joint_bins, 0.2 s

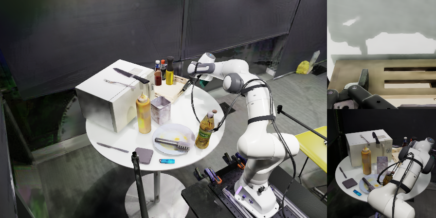R joints -26 57 17 -67 6 141 -51, 832 -170 32, 39 22 -90, -47 88 1, 89. Camera -372 732 1031, 67 -39 -63, -50 -86 0

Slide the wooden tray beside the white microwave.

127 126 128 125 129 129 127 255
